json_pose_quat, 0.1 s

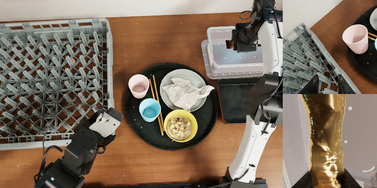R 521 -354 110, 31 3 -95, -95 -2 -31, 31. L 244 130 209, 87 -26 -41, -45 -77 -45, 23. Camera 28 28 885, 37 -1 -93, -5 -100 0
{"right": {"position": [0.521, -0.354, 0.110], "rotation": [0.120, -0.709, 0.688, -0.099], "gripper": 0.031}, "left": {"position": [0.244, 0.130, 0.209], "rotation": [0.061, -0.770, 0.332, -0.541], "gripper": 0.023}}

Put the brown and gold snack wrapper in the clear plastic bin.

{"right": {"position": [0.516, -0.359, 0.075], "rotation": [0.096, -0.710, 0.693, -0.085], "gripper": 0.027}, "left": {"gripper": 0.022}}
